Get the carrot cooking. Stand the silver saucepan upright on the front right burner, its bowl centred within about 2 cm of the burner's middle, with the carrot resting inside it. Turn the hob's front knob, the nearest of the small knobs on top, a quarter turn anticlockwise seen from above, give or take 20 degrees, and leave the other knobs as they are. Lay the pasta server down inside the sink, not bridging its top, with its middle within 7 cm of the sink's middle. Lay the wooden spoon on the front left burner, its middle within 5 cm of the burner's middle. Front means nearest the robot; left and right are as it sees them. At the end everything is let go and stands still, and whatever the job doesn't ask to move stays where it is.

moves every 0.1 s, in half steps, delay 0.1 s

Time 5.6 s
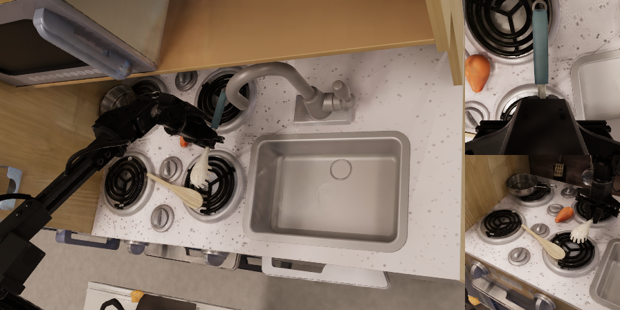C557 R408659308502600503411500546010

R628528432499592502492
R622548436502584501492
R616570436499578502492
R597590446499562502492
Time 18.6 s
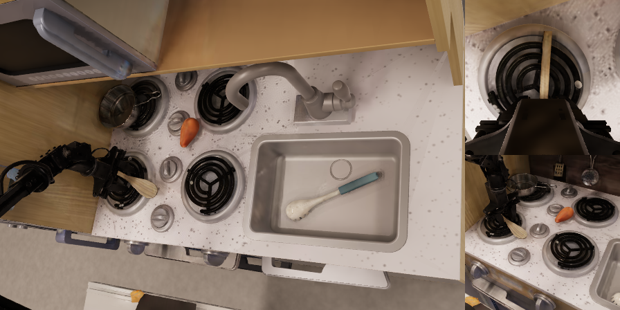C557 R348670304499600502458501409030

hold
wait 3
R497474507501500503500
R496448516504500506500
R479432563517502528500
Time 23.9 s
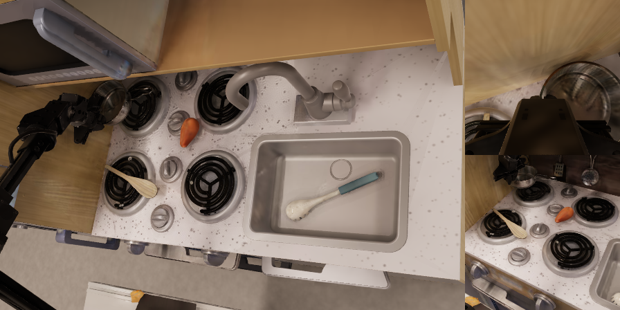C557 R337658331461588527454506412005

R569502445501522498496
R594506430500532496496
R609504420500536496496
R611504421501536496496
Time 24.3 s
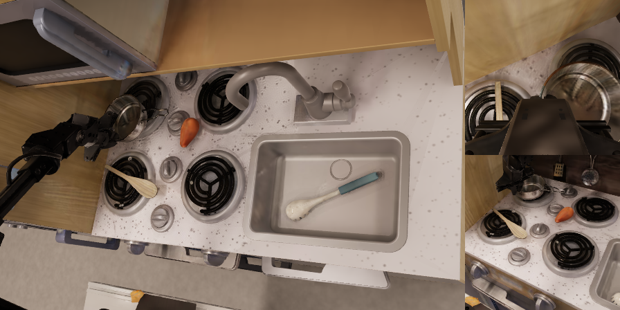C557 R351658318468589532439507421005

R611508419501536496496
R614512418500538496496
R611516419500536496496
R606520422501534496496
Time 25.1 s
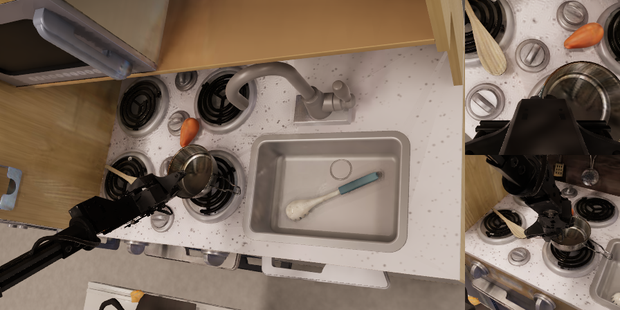C557 R384664293484589542417511445005

R511518489
R506518490
R503512493496502500515
R503510493496502500515
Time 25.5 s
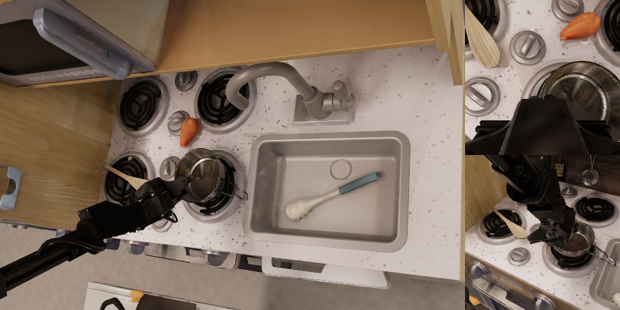C557 R384665292484589542417511445007

R503508493498502499511
R504508495
R503508493
R502506494
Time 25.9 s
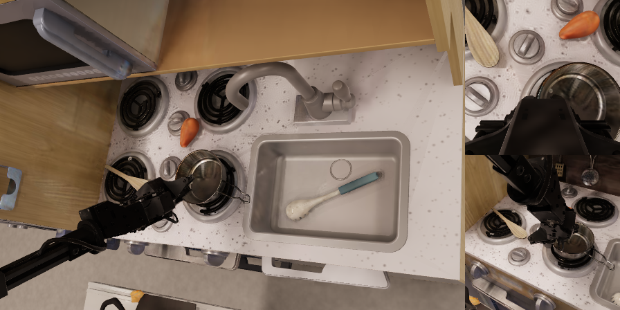C557 R385666292484589542417511446018

R501504496
hold
hold
hold
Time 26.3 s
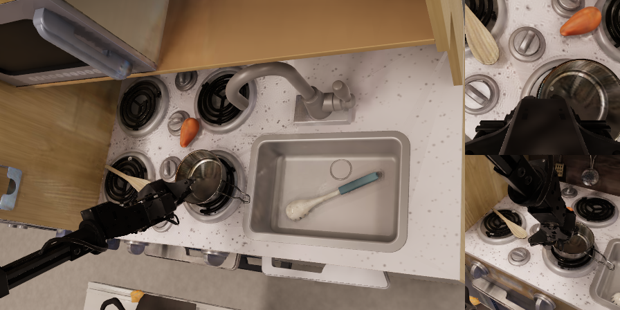C557 R385666292485590542416511446018

hold
R500482500
R500466500
R499446504
R498430510504502501500
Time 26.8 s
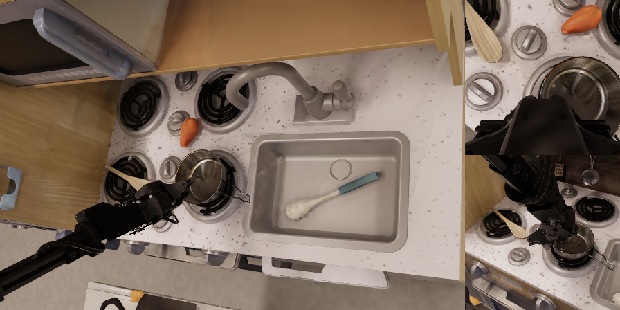C557 R384663290484591538416508446018

R498446532498516506535
R498462553494530509535
R493480566488542515522
R488494573481550521500
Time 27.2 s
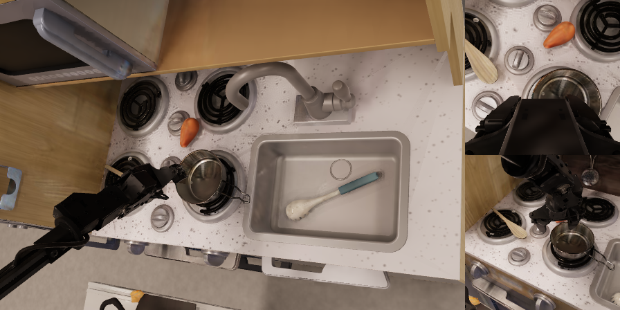C557 R385654298487591539405500468053

R487504583479556522500
R488510585479558520500
R485526587480552518500
R486538585481548514500
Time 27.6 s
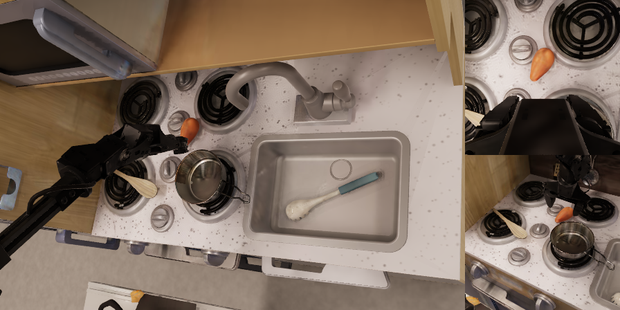C557 R384656314487594532402482513053

R489544554486528507500
R490542524492508503500
R494524509
R495506507
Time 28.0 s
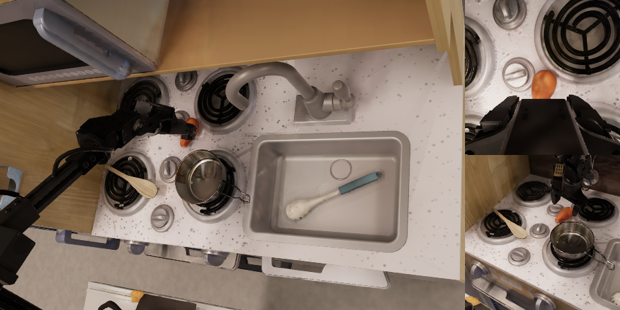C557 R383664320487596526406480526053

R498496506
R497494507
R495494507
R498496506
R499496504
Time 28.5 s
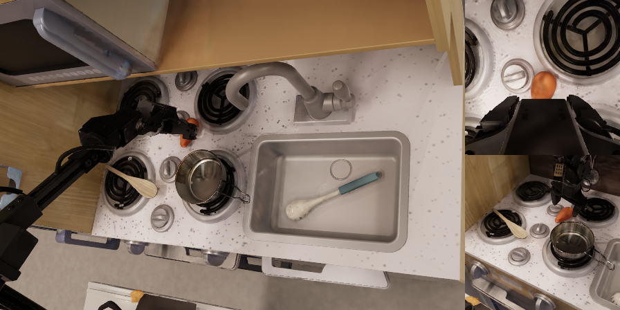C557 R383664321487596526406480527053

R499496504
hold
hold
hold
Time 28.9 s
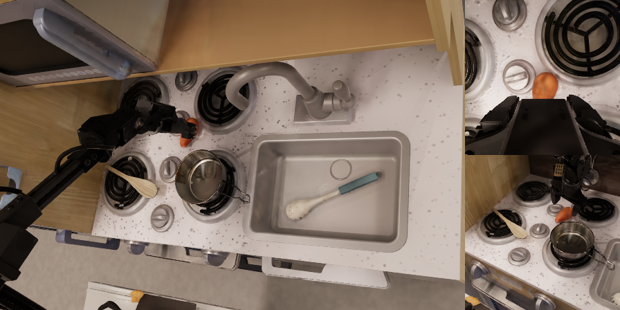C557 R383663321487596527406480527053

hold
R496522499
R492544499
R490554494496496499500
R490548494
R490534492
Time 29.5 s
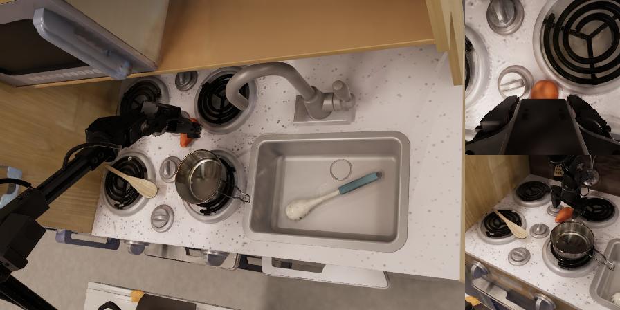C557 R382670323489595529405481526053

R495526491
R496516494497498501460
R498510493497498501460
R498506493497498501461
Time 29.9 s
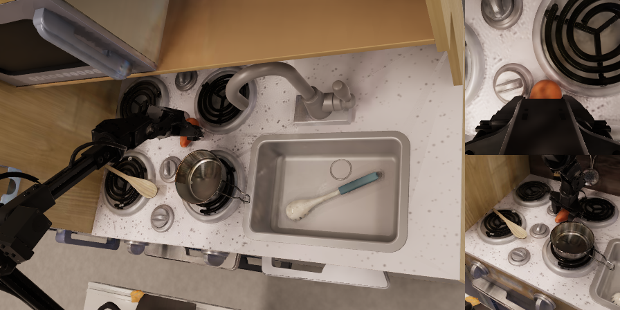C557 R381672323489595528405481526031

R498506495499498502470
R498506495499498502471
R500506494498498499471
R501478496
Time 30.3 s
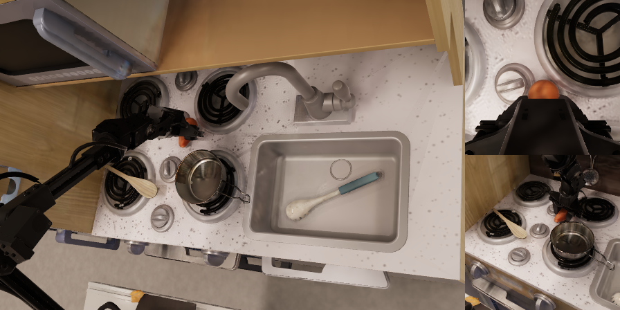C557 R381672323488595529405480526030

R503452497
R501446498
R502444505
R503466503
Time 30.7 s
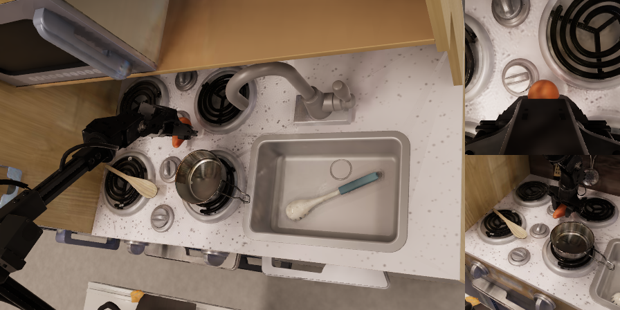C557 R381666321487596526405480525030

R501484503
R501492503
R501494503
R501494503
R503492503
R501494503
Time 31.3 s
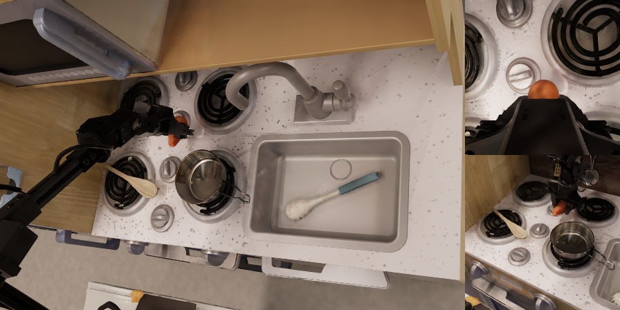C557 R381665321487596526405480525030

R501494503
hold
hold
hold
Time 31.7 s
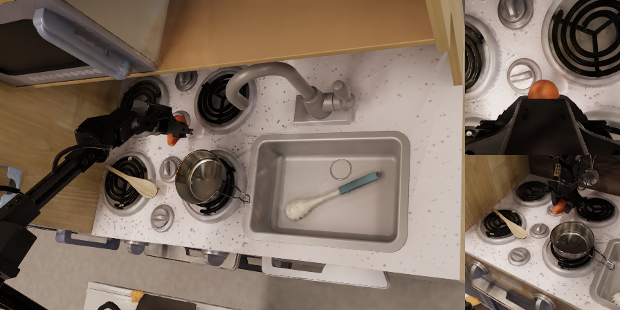C557 R381664321487596526405480525030

hold
R501480487498502499490
R503456475498504499490
R516446431490506494490
R527448393480510490490
R547480387473516487490
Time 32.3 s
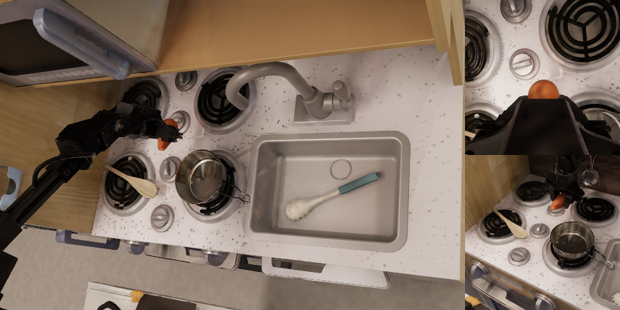C557 R383654310492598519405486529030

R559504401471518486490
R551542441476516490490
R540566475483512495490
R524562494490506498490
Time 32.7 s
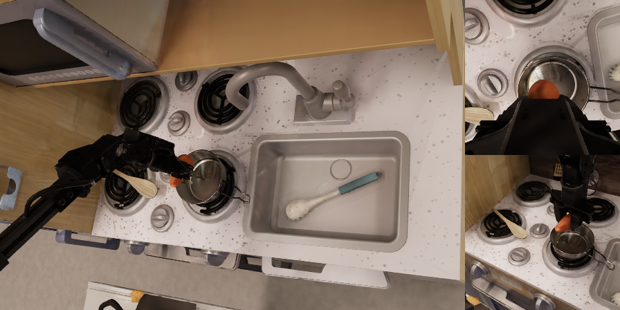C557 R392658298501600506408499539030

R511552494491502501490
R505534498
R501524496
R501516496500500500514
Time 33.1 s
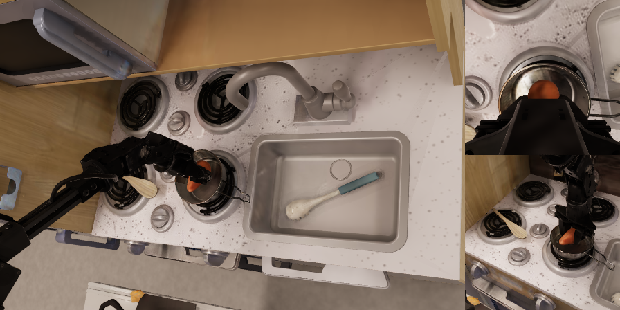C557 R393665298501600502408500540030

R501510496500500500510
R501508496498500499508
R500508496
R500506496
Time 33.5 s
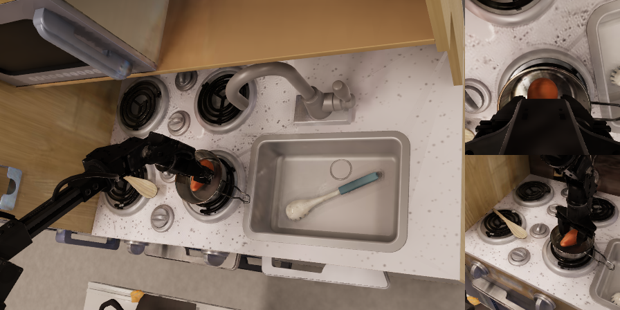C557 R394665298502600503408500540039

R500506496
R501506496
R501504498
hold
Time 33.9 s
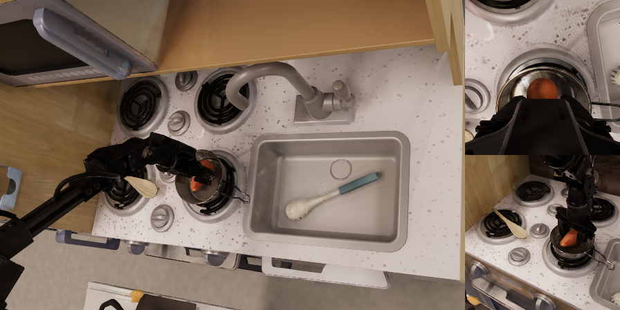C557 R394666298501600503408500540039

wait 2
R500472496
R500442496
R497410480502500501517
R496390466504498500517
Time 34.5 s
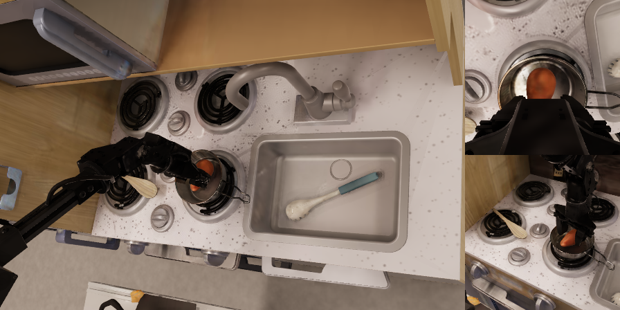C557 R393659295500600499408500540046

R498418462505498498510
R497456464
R497486475
R499494491
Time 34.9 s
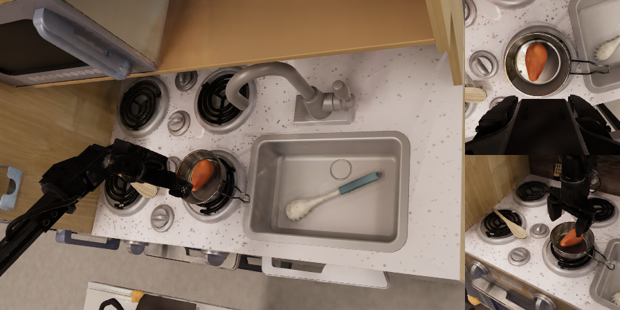C557 R392648289501600502409500541056

R501494498
R501494498
R501496498
R499496497
hold
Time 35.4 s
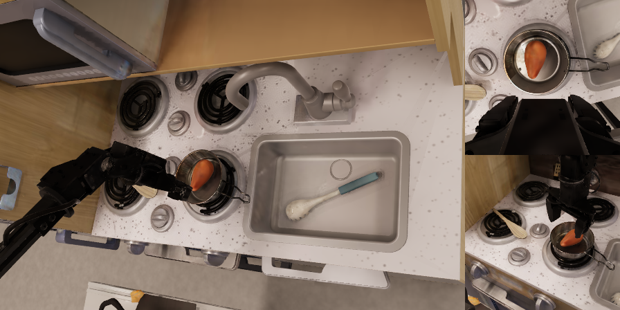C557 R392648289501600502409500541056

hold
hold
hold
hold
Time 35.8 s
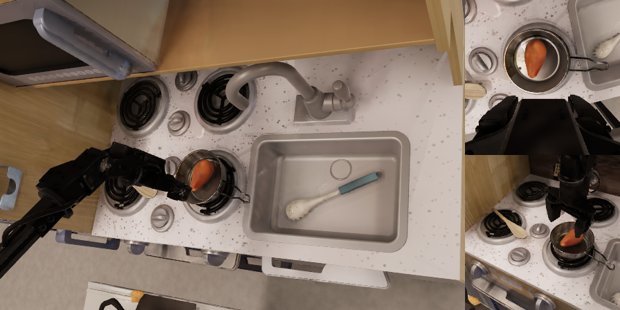C557 R392647289501600502409500540056

hold
hold
hold
hold
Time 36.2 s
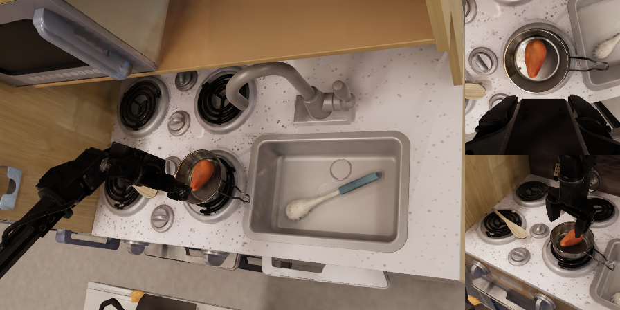C557 R392647289501600502409500540056

hold
hold
hold
hold
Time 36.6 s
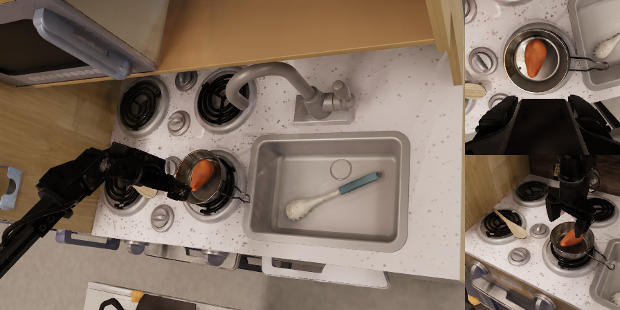C557 R392647289501600502409500540056

hold
hold
hold
hold
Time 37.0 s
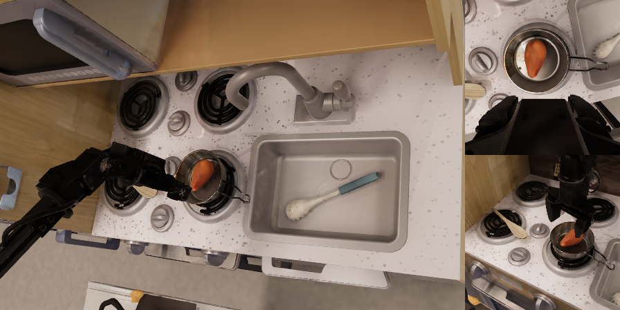C557 R392647289501600502409500540056

done
